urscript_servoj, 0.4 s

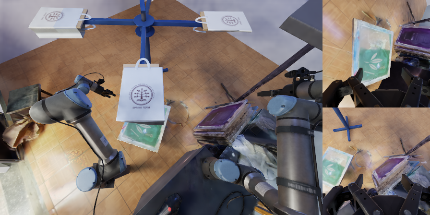R joints -108 -67 -106 -71 99 -18, 377 -611 1087, 45 1 -89, 2 -100 -1, 88. L joints -64 -137 -84 -74 59 46, 656 409 628, -10 -63 -77, -19 -75 63, 87. Camera 70 2 1654, 40 -4 -91, -5 -100 2
servoj([-1.8849, -1.1750, -1.8496, -1.2438, 1.7232, -0.3083]) # right
rq_move(0) # right
servoj([-1.1183, -2.3940, -1.4679, -1.2924, 1.0263, 0.7977]) # left
rq_move(1) # left

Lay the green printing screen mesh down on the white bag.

servoj([-1.0200, -2.8691, -1.1146, -1.5966, 0.7965, 1.0803]) # left
rq_move(0) # left
